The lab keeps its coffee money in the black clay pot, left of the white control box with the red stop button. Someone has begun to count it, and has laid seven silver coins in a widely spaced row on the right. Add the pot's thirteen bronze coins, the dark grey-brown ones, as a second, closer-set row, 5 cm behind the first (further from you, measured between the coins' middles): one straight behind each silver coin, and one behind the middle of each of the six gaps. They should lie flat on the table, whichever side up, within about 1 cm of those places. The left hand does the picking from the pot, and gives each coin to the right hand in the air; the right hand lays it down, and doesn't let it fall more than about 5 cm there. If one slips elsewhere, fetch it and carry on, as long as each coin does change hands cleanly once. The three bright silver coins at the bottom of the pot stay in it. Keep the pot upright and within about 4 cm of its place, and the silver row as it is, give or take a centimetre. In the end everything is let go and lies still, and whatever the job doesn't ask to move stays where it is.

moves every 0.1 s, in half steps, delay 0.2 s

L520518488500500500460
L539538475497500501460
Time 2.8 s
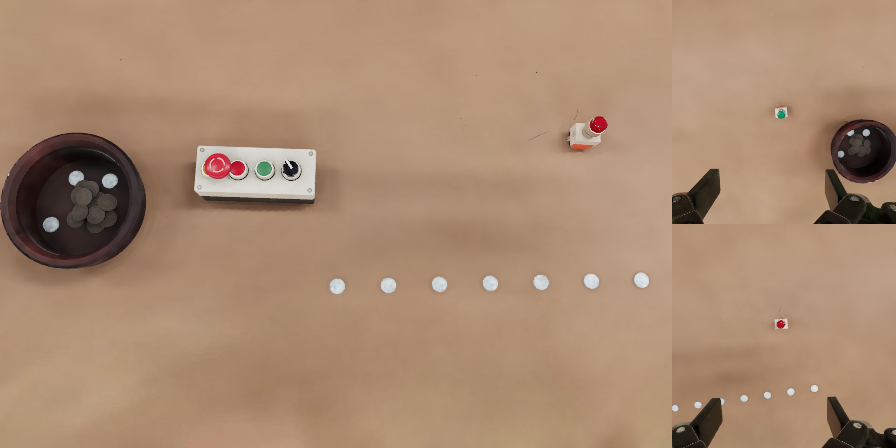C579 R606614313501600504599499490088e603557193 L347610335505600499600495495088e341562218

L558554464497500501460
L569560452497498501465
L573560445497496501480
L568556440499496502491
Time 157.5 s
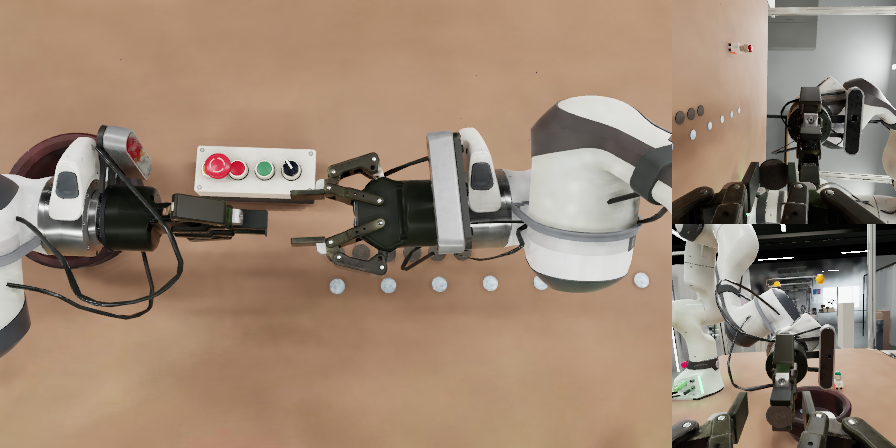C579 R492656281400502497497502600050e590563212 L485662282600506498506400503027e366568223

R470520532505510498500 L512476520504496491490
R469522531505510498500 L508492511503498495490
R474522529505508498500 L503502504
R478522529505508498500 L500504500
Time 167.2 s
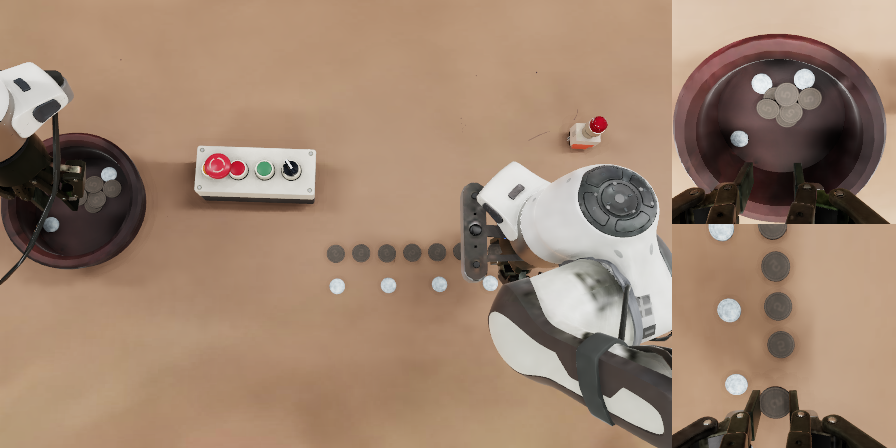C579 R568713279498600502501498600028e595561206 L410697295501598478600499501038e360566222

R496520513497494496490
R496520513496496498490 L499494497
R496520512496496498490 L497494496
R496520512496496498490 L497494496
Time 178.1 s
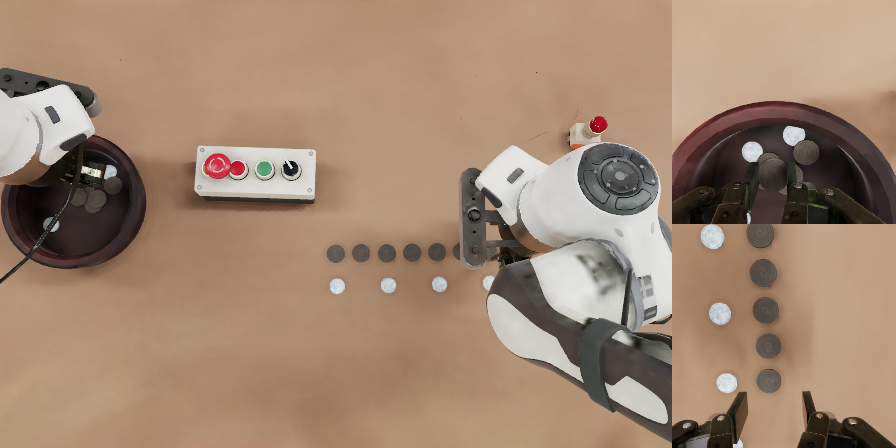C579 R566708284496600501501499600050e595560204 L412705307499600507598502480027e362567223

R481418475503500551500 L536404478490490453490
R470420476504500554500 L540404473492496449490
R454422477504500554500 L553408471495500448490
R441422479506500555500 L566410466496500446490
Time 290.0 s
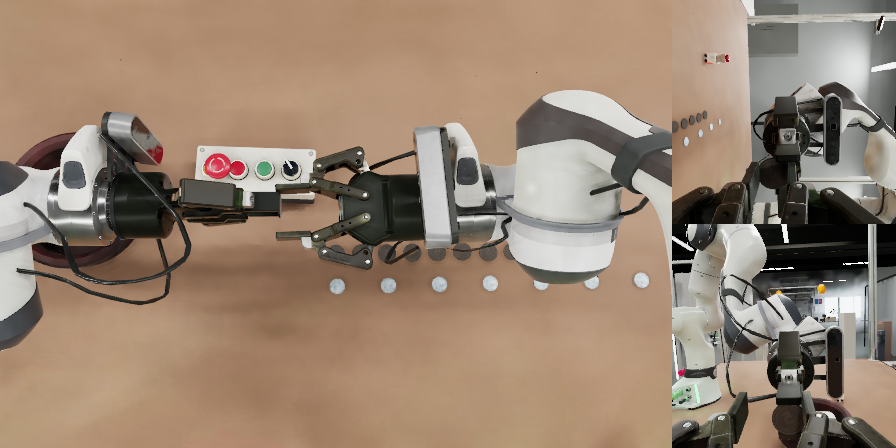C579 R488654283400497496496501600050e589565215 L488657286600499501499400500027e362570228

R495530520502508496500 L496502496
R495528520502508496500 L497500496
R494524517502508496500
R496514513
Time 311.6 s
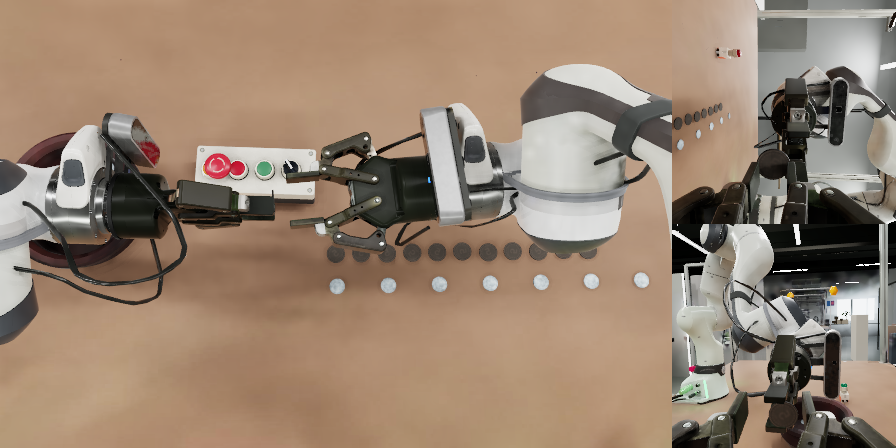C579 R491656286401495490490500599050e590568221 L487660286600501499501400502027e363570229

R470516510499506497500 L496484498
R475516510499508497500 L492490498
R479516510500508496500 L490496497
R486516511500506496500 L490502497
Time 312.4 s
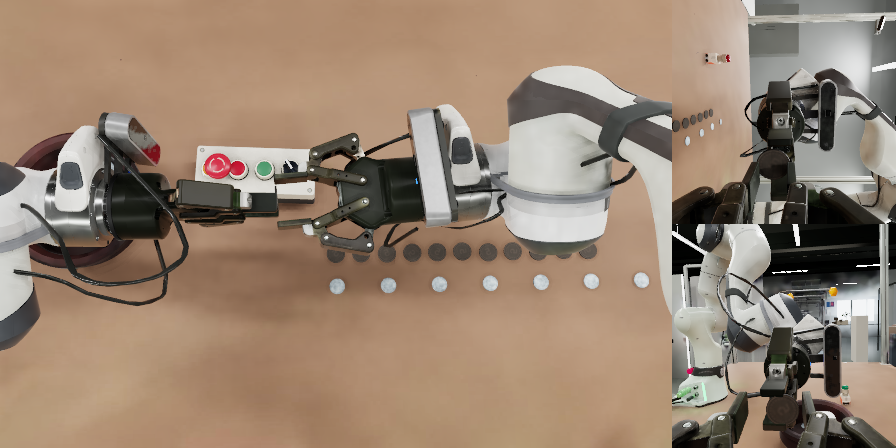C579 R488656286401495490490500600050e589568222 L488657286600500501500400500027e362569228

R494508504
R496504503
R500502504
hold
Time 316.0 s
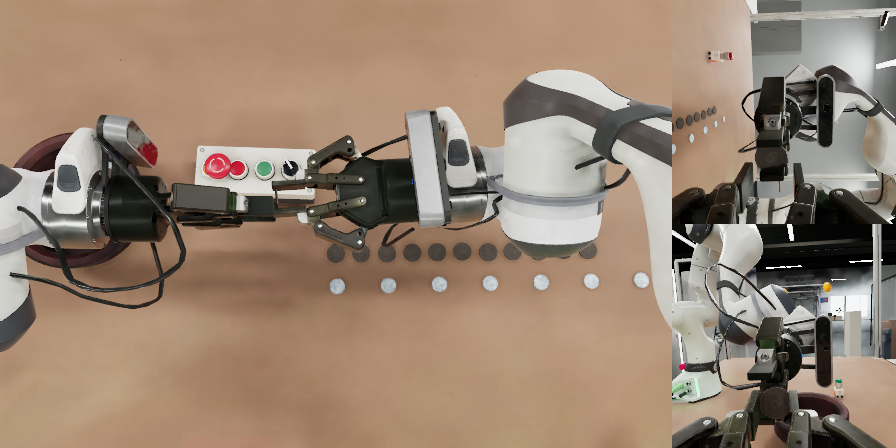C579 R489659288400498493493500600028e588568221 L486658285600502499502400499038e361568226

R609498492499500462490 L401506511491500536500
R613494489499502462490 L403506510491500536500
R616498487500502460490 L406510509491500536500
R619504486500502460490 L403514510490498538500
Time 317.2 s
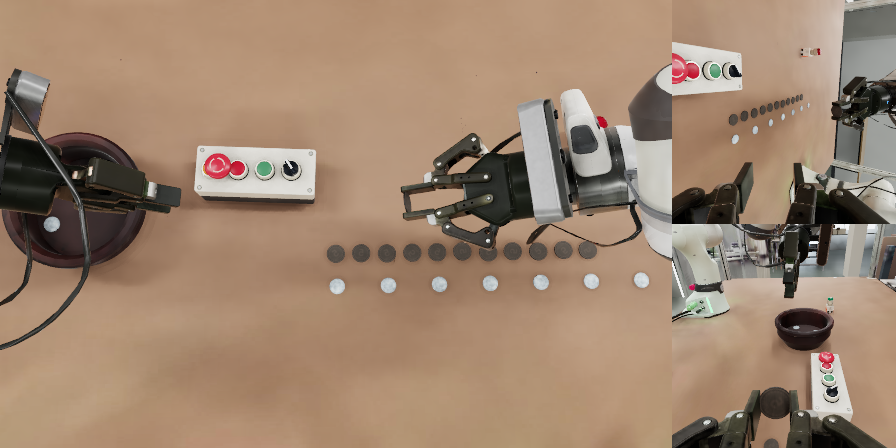C579 R527667288409541494494500600028e599559203 L457662288587549493549413501038e352559209

R595506489500504473490 L428518513492494525500
R599510489499504470490 L425522512492496530500
R613516489499504466490 L416528511491496536500
R591508492500504473490 L431520512493496528500
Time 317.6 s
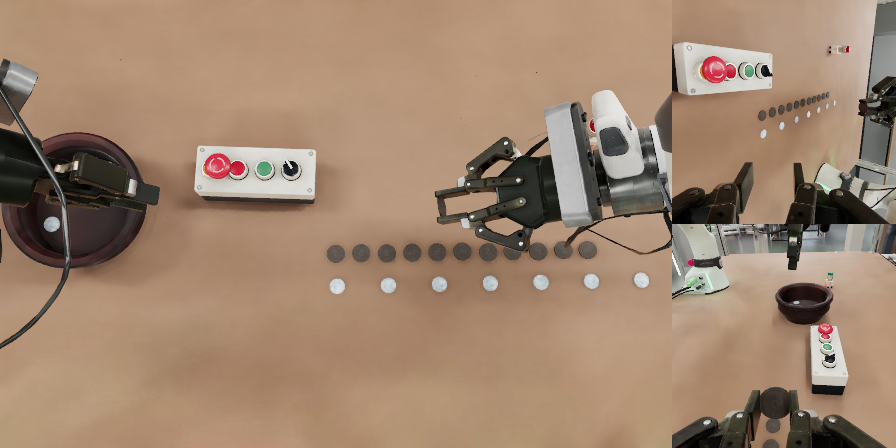C579 R540670287415552494494501600028e601558199 L449665289578561490562421501038e351559207

R594508491500504473490 L432518515494494526500
R601514490502504470490 L430522514493496528500
R614520488502504465490 L424528518492496534500
R592510490502504474490 L438520516492494525500
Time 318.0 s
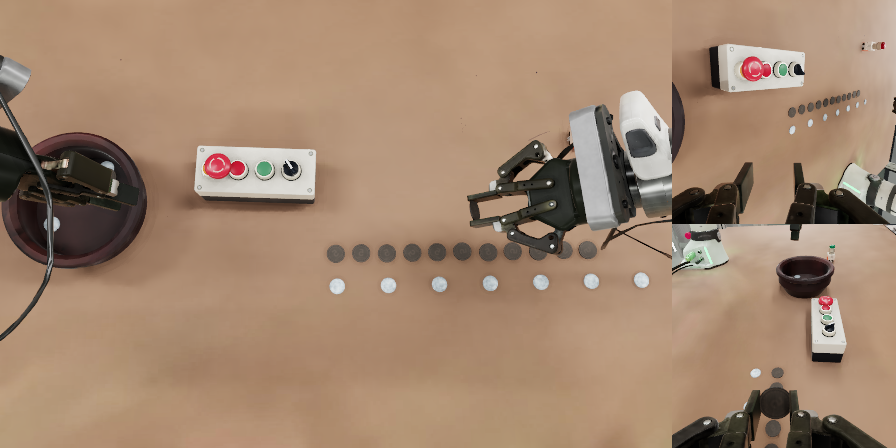C579 R550673287420560494494501600028e603558197 L442668290570570489571430501038e350558206

R593510489500506473490 L441520520492494525500
R599514489502506470490 L437524518493496528500
R613520489502506465490 L430530519492496534500
R590512489503506472490 L446524518492496525500
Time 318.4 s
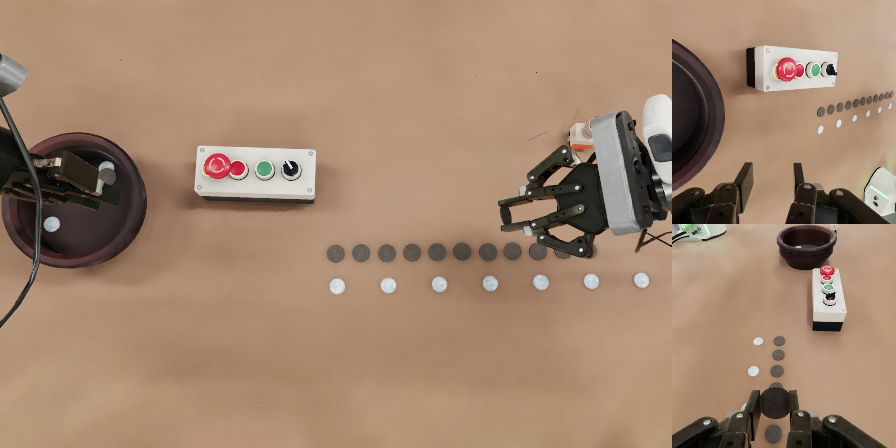C579 R562678286429570495494502600028e604557194 L434672291558581487581442501038e350558206

R593512489501506471490 L448528519489496526500
R599518489502504470490 L445534517490498529500
R613524489502504465490 L439542519487498534500
R589514491503506472490 L451536518487496525500
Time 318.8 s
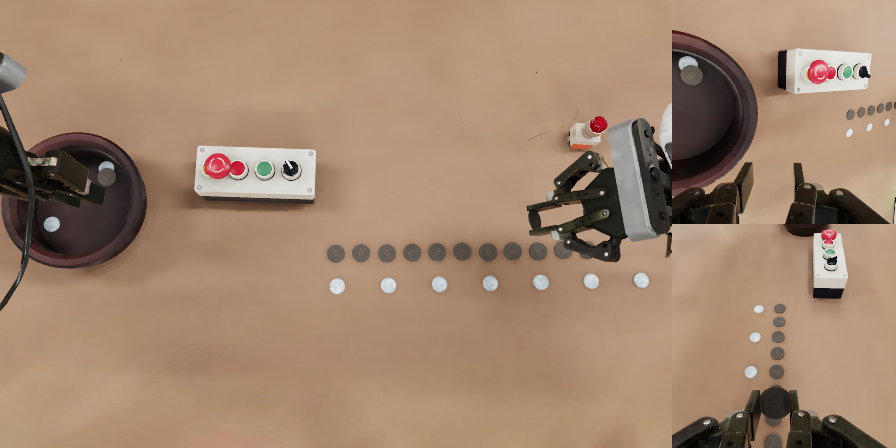C579 R571681285437577495495502600028e605557193 L428674292548587487588452500038e350558207

R592516490501506471490 L455540518487496525500
R597522490503506468490 L452544516487496529500
R608528489503506463490 L447550516487496534500
R588518490504506470490 L459540515488496528500
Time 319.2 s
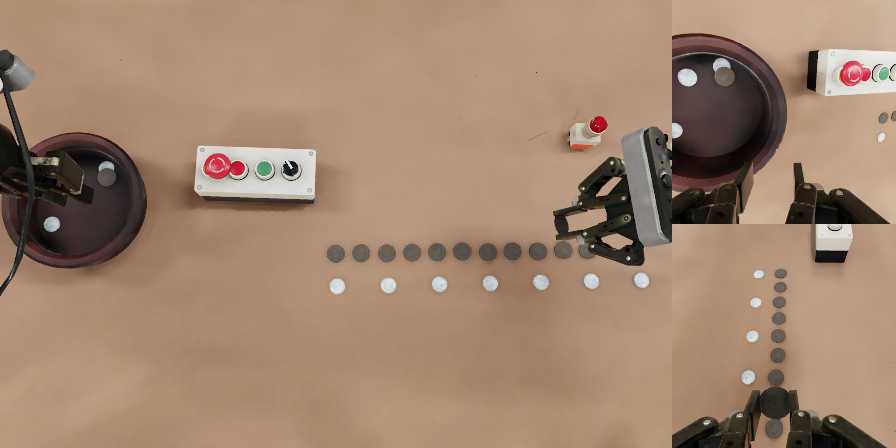C579 R582686285446584496495502600028e605557193 L423679293535592486593464500038e350559209

R588522490503506468490 L462544514488496528500
R592528490502504465490 L460548513488498532500
R600536492504504462490 L456554512488498537500
R602546493503504459490 L458568512488496537500
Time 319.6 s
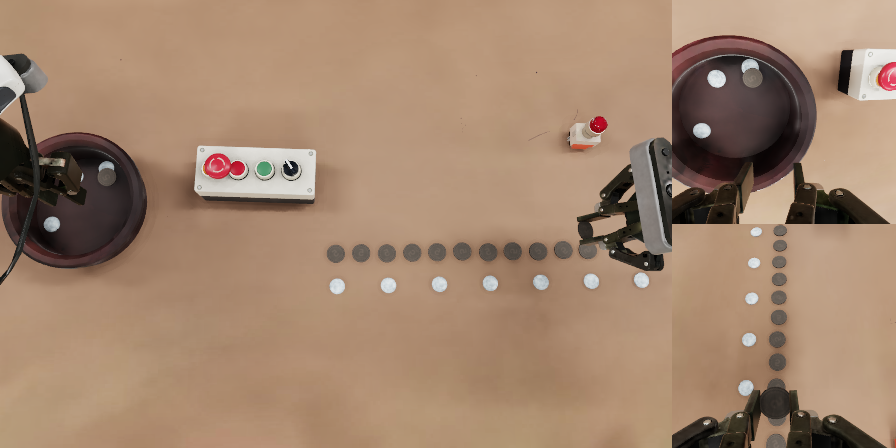C579 R592691283458591497496502600028e605557193 L418684294523596483597477499038e352561214

R601554495505506455490 L458580512489496535500
R589554497503506459490 L460580513490496529500
R577560498503504459490 L467560512491494522500
R567560500502504461490 L471538512493494514500
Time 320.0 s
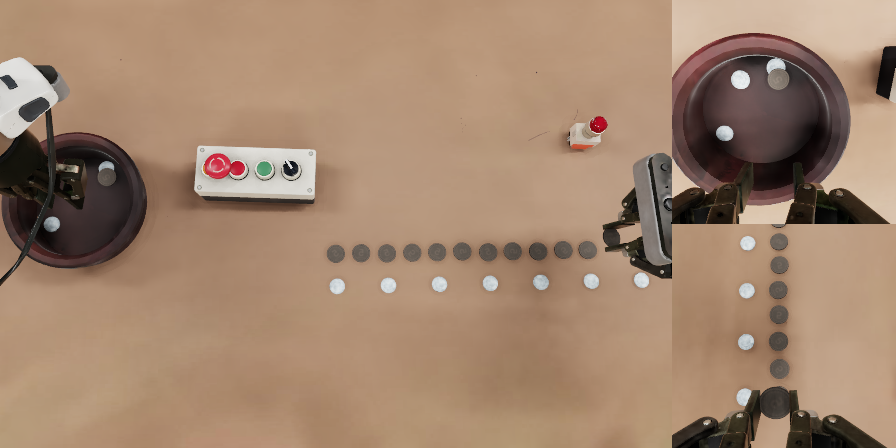C579 R606699282477597499498501600028e605557194 L414693294506598481600493498038e355564220

R561558504503504463490 L476518512495494511500
R547542505503502472490 L477506511496494509500
R537536507503502481490 L476504508496494509500
R533530510502502487490 L475506505496494509500
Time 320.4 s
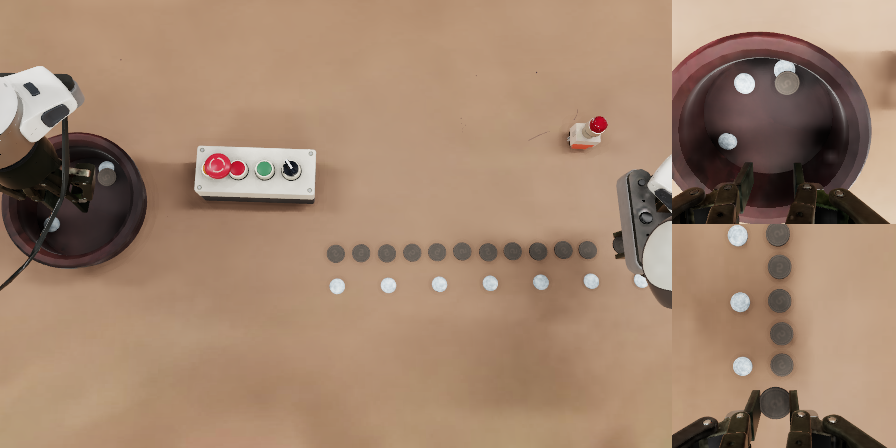C579 R612707281493600499498501600028e605558199 L413697295504598479600496498038e356566224

R532528512503502490490 L479508505496494507500
R530526511504502493490 L489508504497496505500
R526518511504502493490 L497508501
R523516512504502493490 L502504501
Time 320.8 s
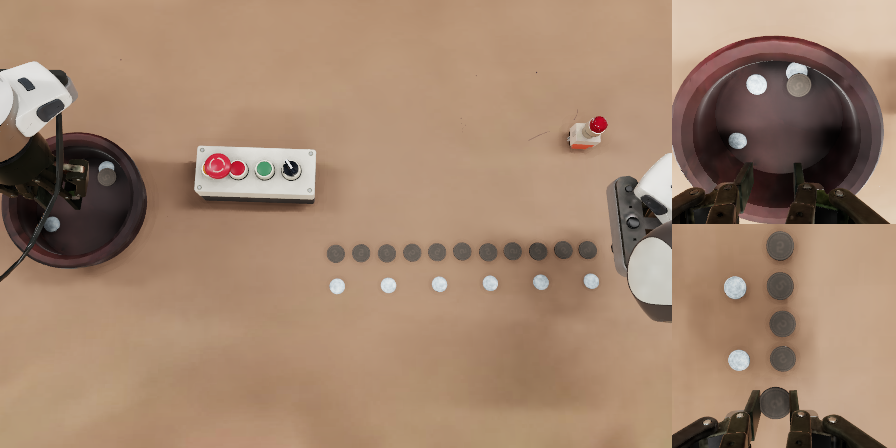C579 R614712280497600498498502600028e605559204 L410697296501598478600499500038e357566224

R521514511503502495490
R521514511503502495490
R521516513503502495490
R521516513504502496490
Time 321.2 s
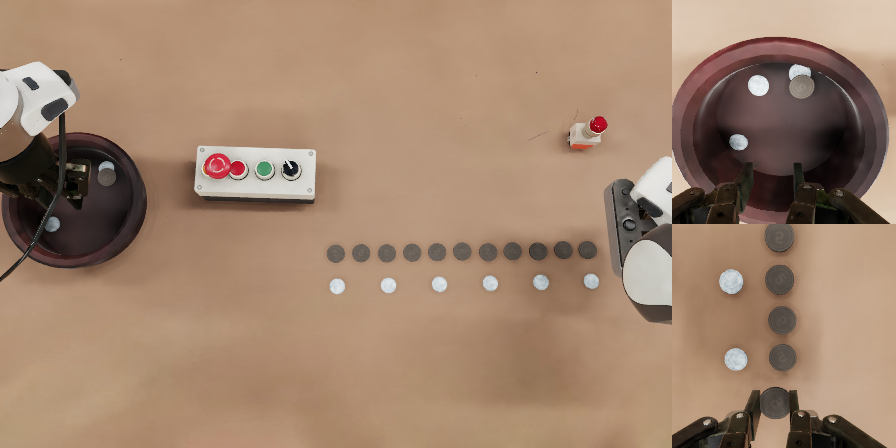C579 R615715280498600498498502600028e605560207 L410698296500597477600500501038e357567225

R520512514504502496490
R518506513504502496490
R518502513
R516498513
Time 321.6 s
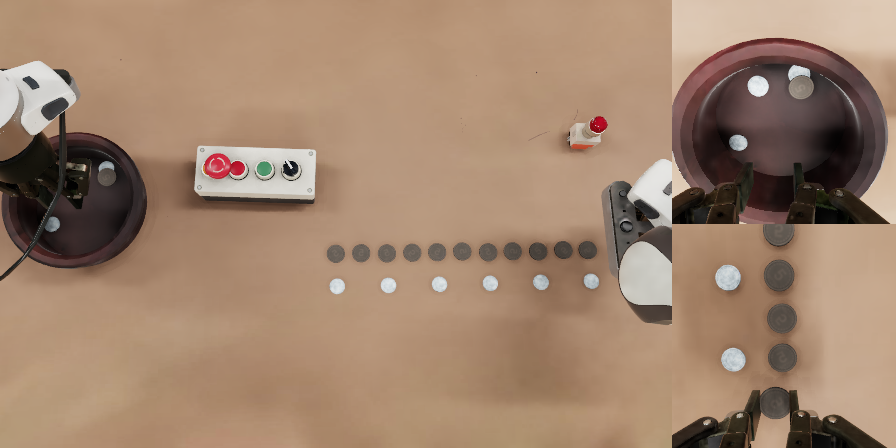C579 R615717280498600498499502600028e606561208 L410698296500597478600500501038e357567225

R516498513
R515498510
R510500507
R504500504
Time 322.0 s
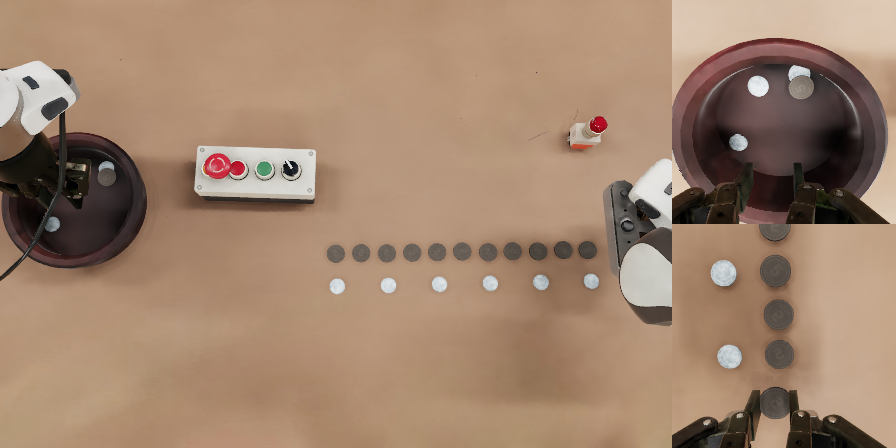C579 R617716281499600500499500600028e606561209 L410698296500597478600500501038e357567225

hold
hold
hold
hold
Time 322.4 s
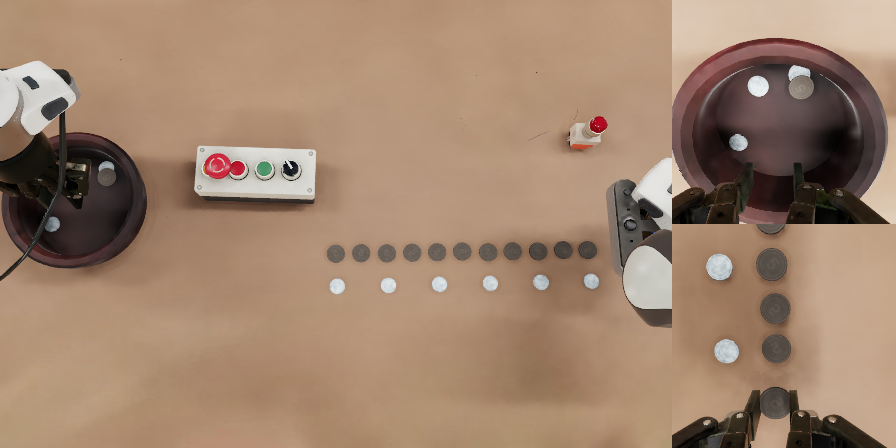C579 R617716281500600500499500600028e606561209 L410698296500597478600500501038e357567225

hold
R501506503 L508510515510512498500
R501512503 L515520532520524496500
R500514500 L525530544529534492500
R500516500 L533542541530538488500
R500514500 L533550532530540488500
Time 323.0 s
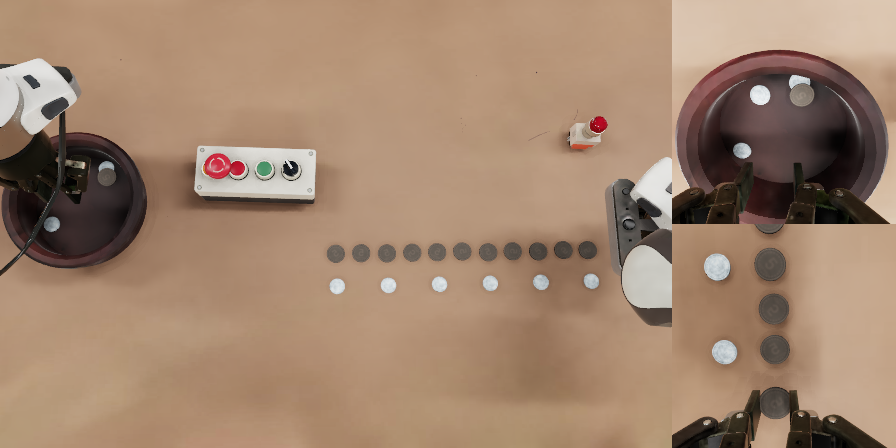C579 R617717282500600500499500600028e606561210 L410698300499599485600500493038e357567225

R499512502 L529554526530542488500
R499510502 L525554522531542491500
R499508502 L523554516531542491500
R500506500 L520556510524534492500
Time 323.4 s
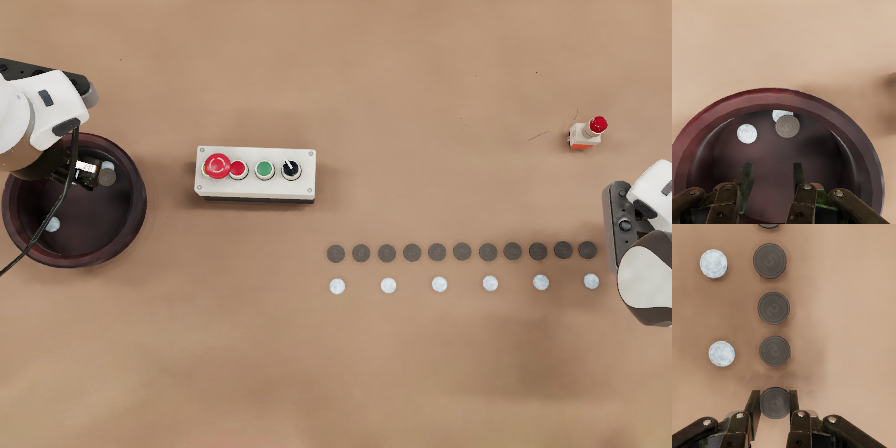C579 R618719282500600500499500600028e607562212 L413703306501600501596499474038e358567226

R500504500 L517554506517526493500
R498504499 L513552506513518493500
L511546510510514494500
L512536508507510495500
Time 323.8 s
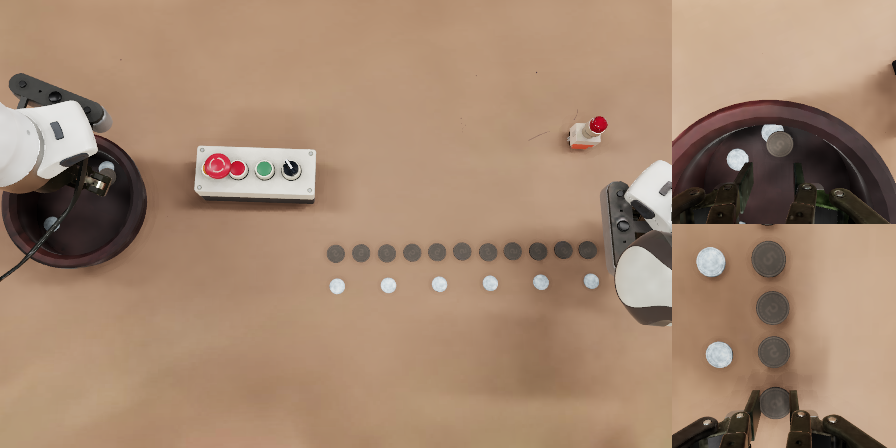C579 R618720282500600500499500600028e607563213 L415709307504599511592500461038e359568227

R500502500 L511530505504508496500
R500502500 L512528504504506497500
R500502500 L512526504504506497500
R500504500 L512524504
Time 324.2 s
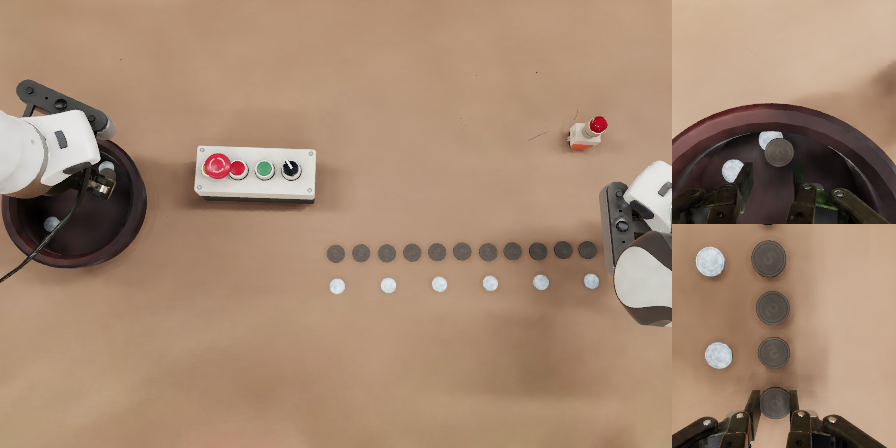C579 R618721282500600500499500600028e607563213 L415712307505599512591500458038e360569229

L512522504
L512522504
L511520505
L511520505
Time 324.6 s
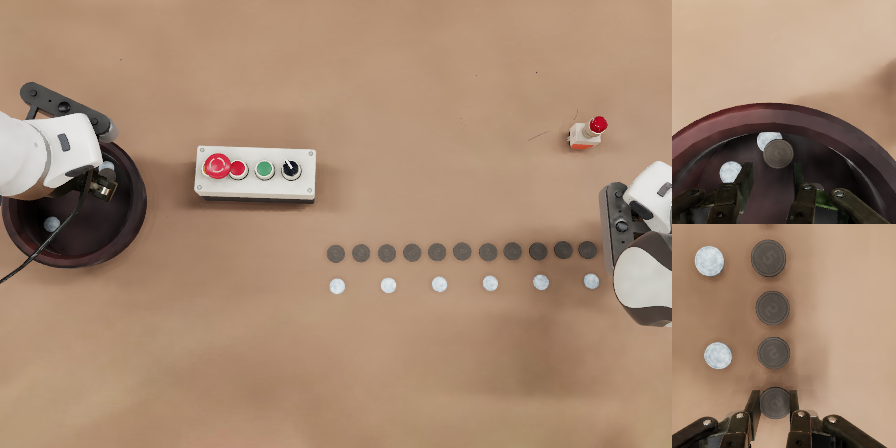C579 R618721282500600500499500600028e607563214 L415713307505599513590501457038e360570230

L511520505
L513520506
L513520504
L513520504
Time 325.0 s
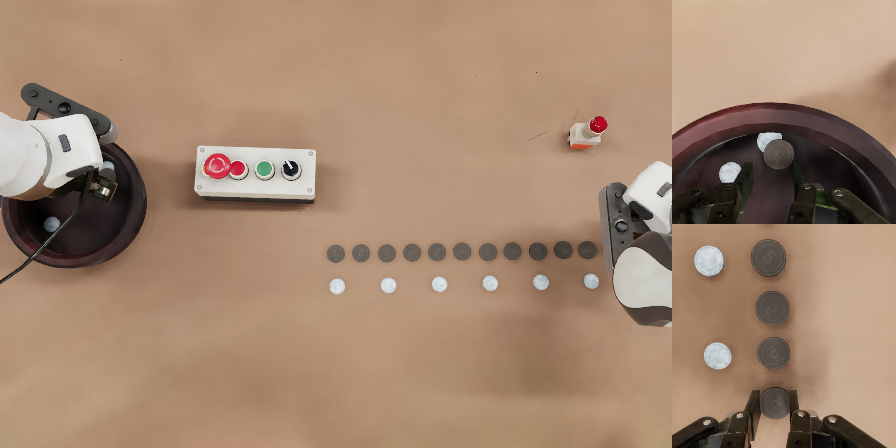C579 R618721282500600500499500600028e607563214 L415714307505599513590501457038e360570230

L513518506
L513518506
L513518506
L513518506
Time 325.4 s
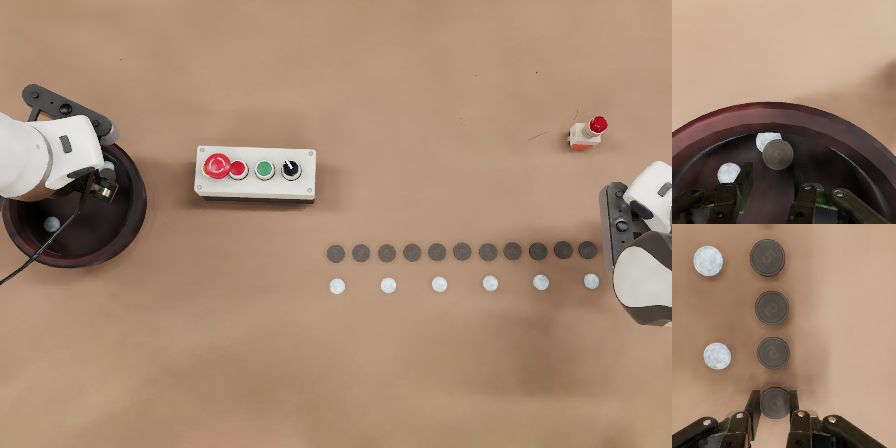C579 R618721282500600500500500600028e607563214 L415715307505599513590501457038e361571231

L511518505
L507514504
L504506504
L503502504
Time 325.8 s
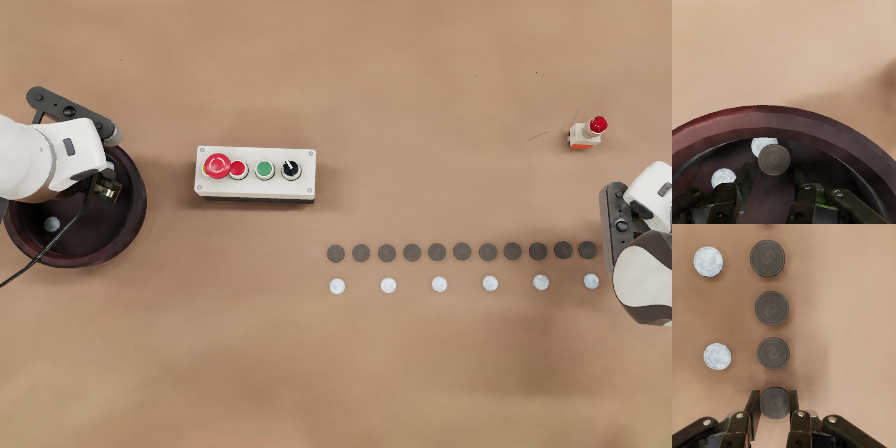C579 R617721282500600500500500600028e607563214 L416717307507599514590500456038e361572231

L503502504
hold
hold
hold
hold
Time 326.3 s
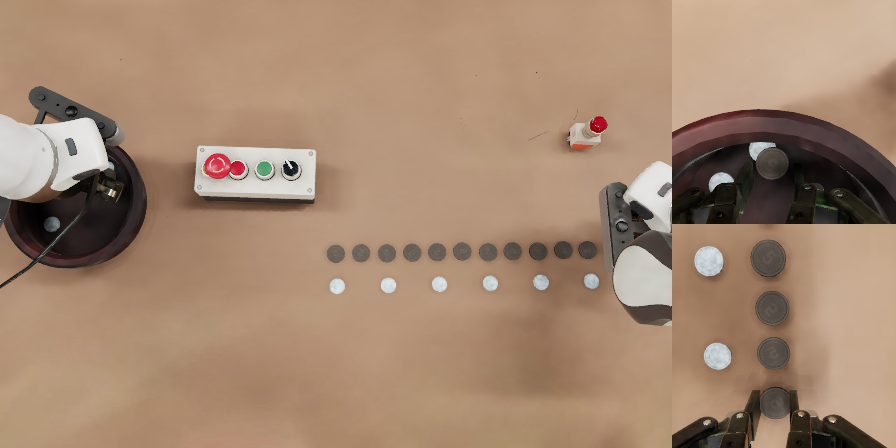C579 R618721282500600500499500600028e607563214 L417717308507599514590500456038e362572232

hold
hold
hold
hold
L498504499
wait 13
R500500500500500500514 L498504499500500500462
R500500500500500500510 L498504499500500500462
R500500500500500500510 L498504499500500500462
L495500497499498502474
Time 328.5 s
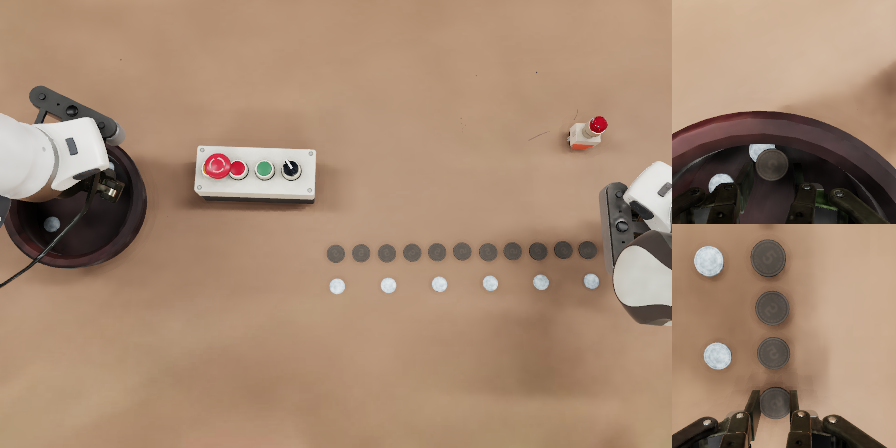C579 R618721282500600500499500600034e607563214 L417716308507599514590500456026e362572232

L496506489497498501485
L499504488
L499504488
L499504488
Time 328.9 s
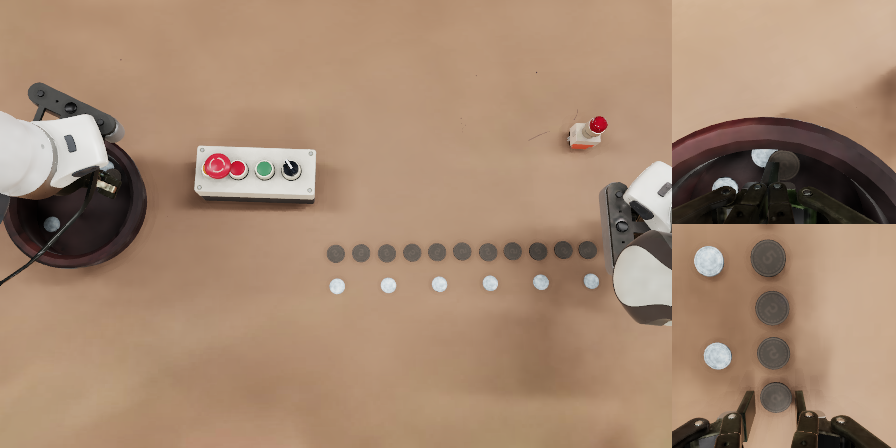C579 R618721282500600500499500600038e607563214 L417716309507599515590500456000e362572232

L499504488
L499504488
L499504488
L499504488
L499504488
L499504488
L499504488
L499504488
L499504488
L499504488497500501538
L499502488497500501538
L499502488497500501538
L500504487497500501526
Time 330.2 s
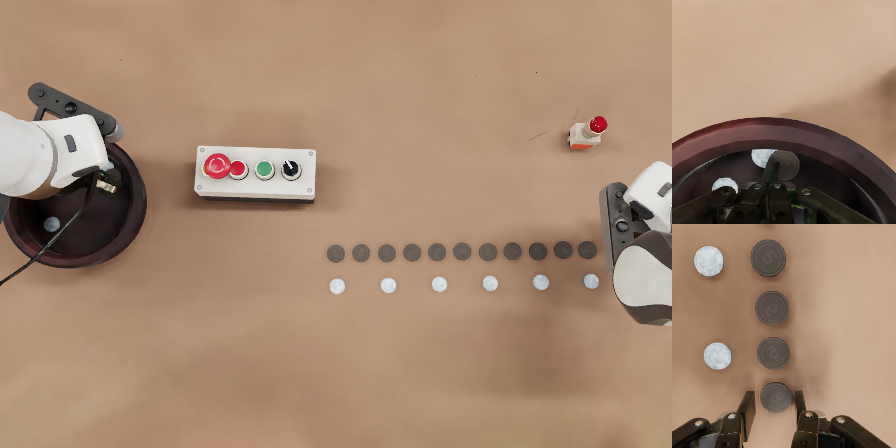C579 R618721282500600500499500600038e607563214 L417716309507599515590500456012e362572232

L504504484497500501514
L503502486
L504500487
L504500487
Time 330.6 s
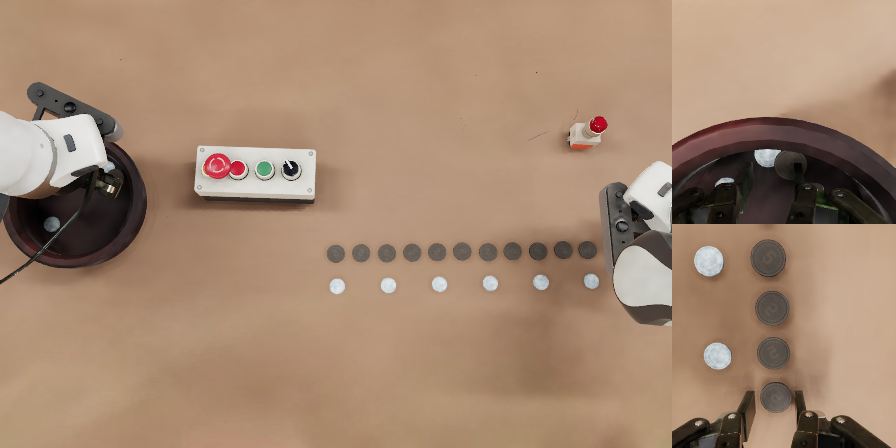C579 R618721282500600500499500600038e607563214 L416716309507599515590500456038e362572232

L504500488
L504498488
L501498489
L501498489
L500498491
L499498493
L496498496
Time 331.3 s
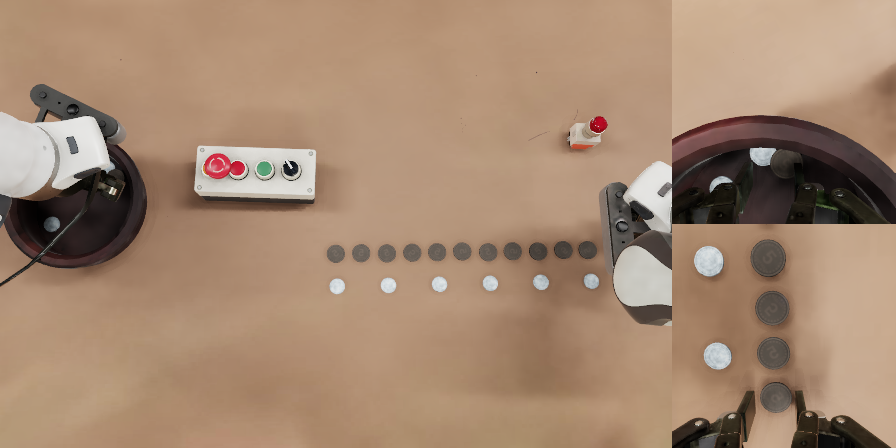C579 R618721282500600500499500600038e607563214 L417717308507599514590500456038e362572232

L493496501
L492496503
L492496503
L494496504
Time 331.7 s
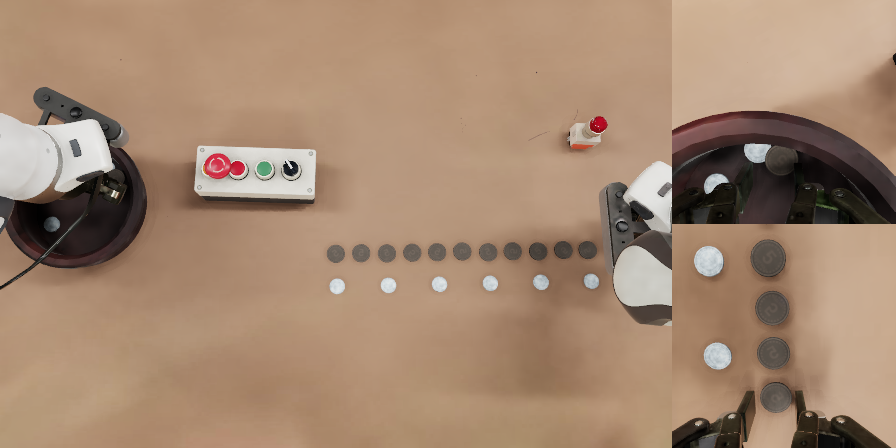C579 R618721282500600500499500600038e607563214 L418717308507599514590500455038e362572232

L494496504
L494496504
L494496504
L494496504
L496484498
L498474495
L499462493
L497450492
L497438496499506502500
L497430501500514504500
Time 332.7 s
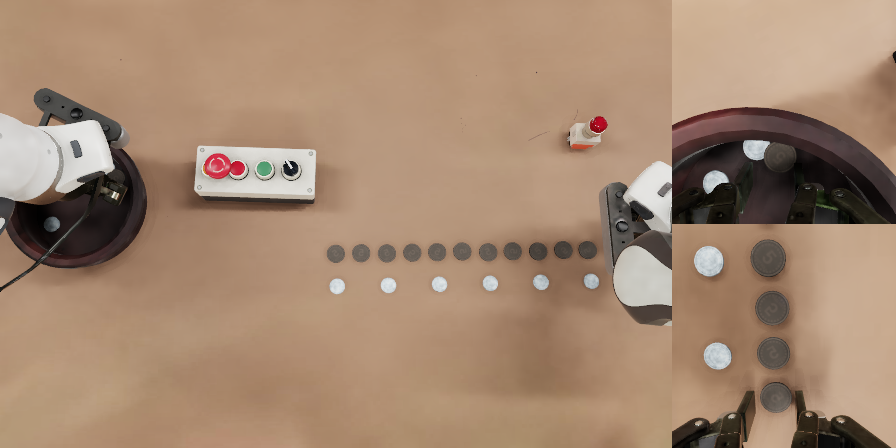C579 R618721282500600500499500600038e607563214 L418716306506599513590500456038e362571231

L498436504499526506500
L500448509498536508500
L503468513497542510500
L504484518498544513500
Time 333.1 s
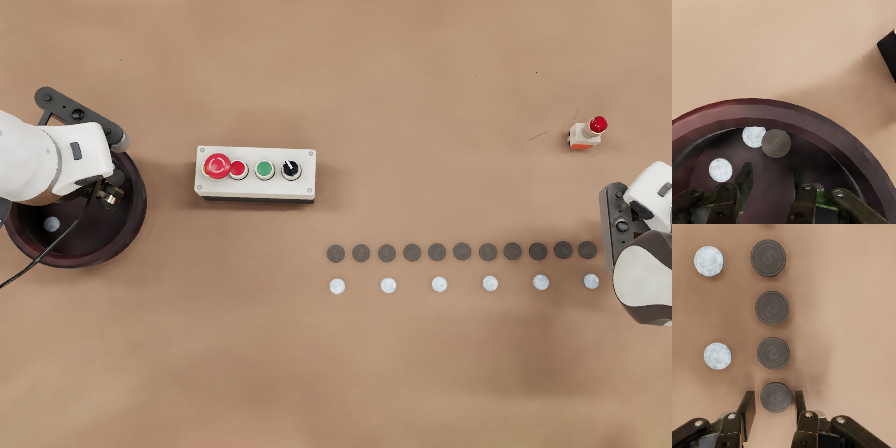C579 R618721282500600500499500600038e607563214 L418712304503599511586503449038e361569228

L504500522500536509500
L507508526501528507500
L508516529500520504500
L508512529501516503500
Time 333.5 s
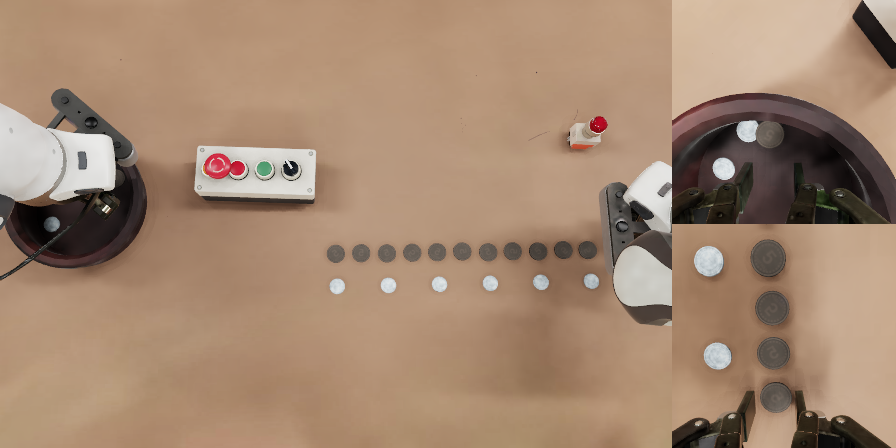C579 R618721282500600500499500600038e607563214 L417711303499600508576506435038e361569228

L510504530502512501500
L509498531503510499500
L509492531505508498500
L507490530505506498500
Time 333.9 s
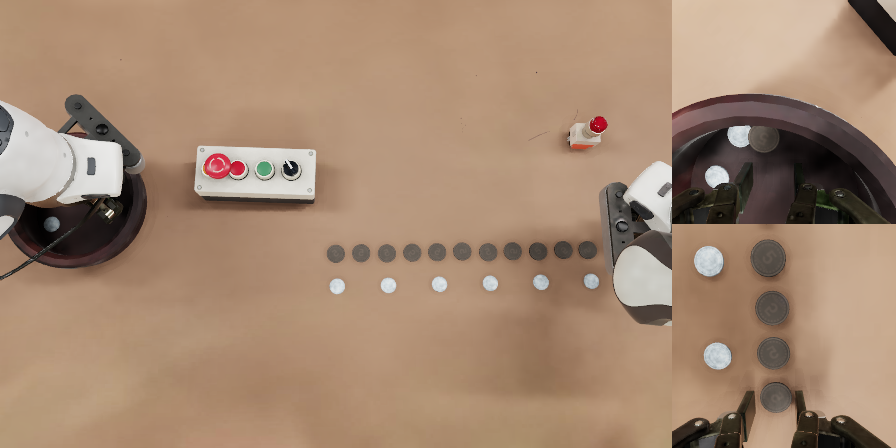C579 R618721282500600500499500600038e607563214 L417715302497600507572507431038e362571230

L507490530505506498500
L507490530505506498500
L509492531505506498500
L509492531505506498500
L508492533505504498500
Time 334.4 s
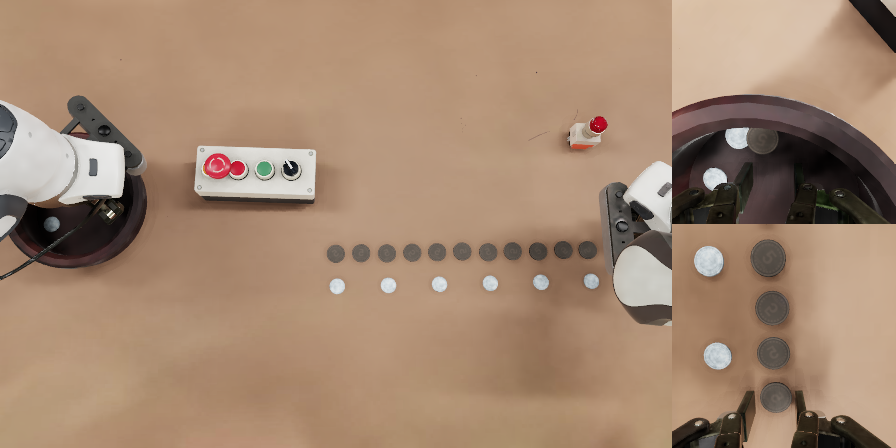C579 R618721282500600500499500600038e607563214 L417716302497600506571507430038e362571231

L508492533505504498500
L508492533505504498500
L508492533505504498500
L508492533506504496500
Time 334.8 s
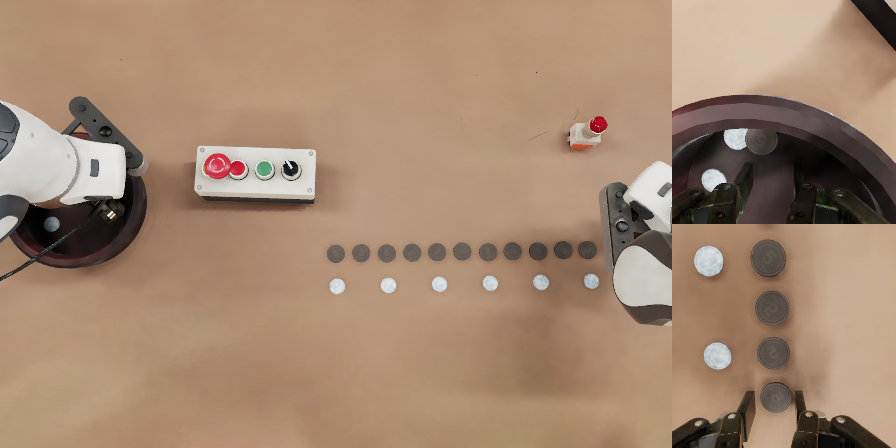C579 R618721282500600500499500600038e607563214 L417716302497600506571507430038e362572231

L508492533506504496500
L508492533506504496500
L508492533506504496500
L508494533506504496500
L508494533506504496500
L508496533506504496500
L506498532505504498500
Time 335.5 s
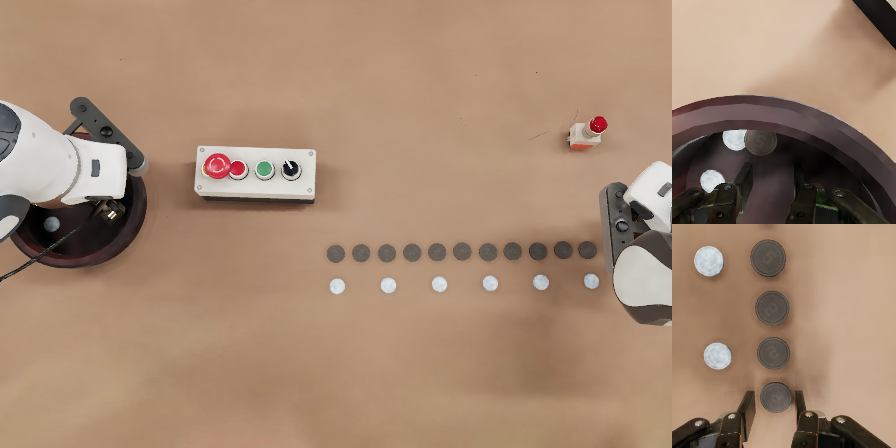C579 R618721282500600500499500600038e607563214 L418717302497600506571507430038e363572232

L504498524
L503498517
L502498514
L503498513
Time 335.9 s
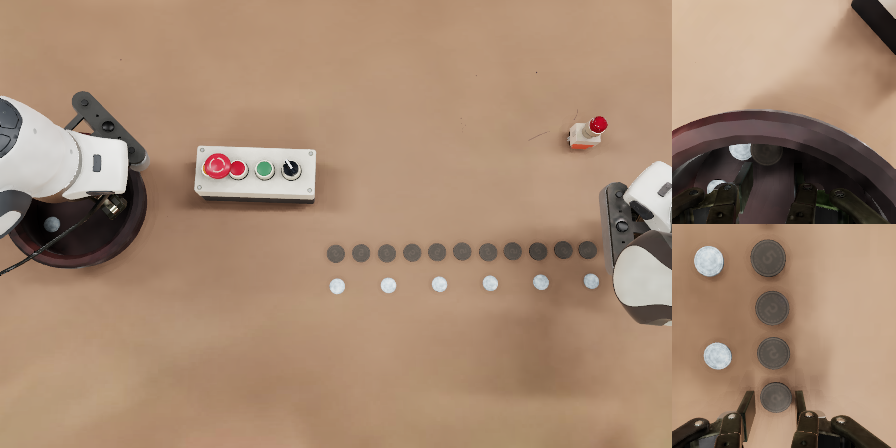C579 R618721282500600500499500600038e607563214 L418717305497600508570507429038e363573232

L501498512
L501498507
L500498504
hold
